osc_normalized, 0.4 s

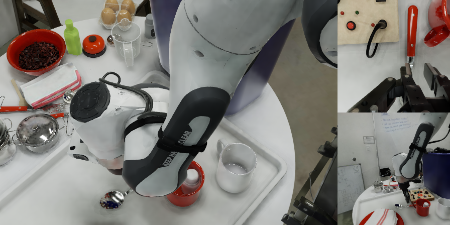R 541 161 63, -7 -15 -99, -92 39 0, 26. Camera 258 466 914, 30 -48 -82, -85 -53 0

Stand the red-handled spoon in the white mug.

[0.001, -0.022, -0.094, -0.004, 0.005, -0.013, 0.42]
